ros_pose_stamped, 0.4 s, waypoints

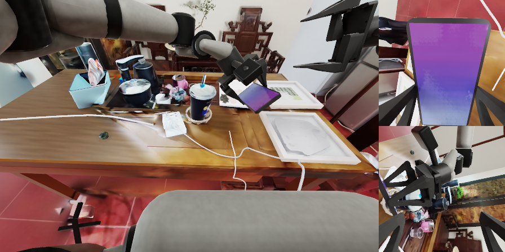R 412 -201 344, 10 97 -21, 34 17 93, 89. L 401 -122 221, -22 -68 -70, -22 73 -65, 70. Base. Camera 64 60 432, 69 0 -72, 0 -100 0
right_pose: {position: {x: 0.4123, y: -0.2010, z: 0.3435}, orientation: {x: -0.164, y: -0.762, z: -0.623, w: 0.068}}
right_gripper: {position: 0.0890}
left_pose: {position: {x: 0.4010, y: -0.1218, z: 0.2209}, orientation: {x: 0.062, y: -0.919, z: 0.362, w: 0.147}}
left_gripper: {position: 0.0696}
base: {forward: 0.0000, left: 0.0000, turn_left: 0.000}

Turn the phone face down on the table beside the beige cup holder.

right_pose: {position: {x: 0.3835, y: -0.2051, z: 0.3525}, orientation: {x: -0.208, y: -0.711, z: -0.662, w: 0.118}}
left_pose: {position: {x: 0.4002, y: -0.1351, z: 0.2729}, orientation: {x: 0.122, y: -0.816, z: 0.525, w: 0.211}}
left_gripper: {position: 0.0286}
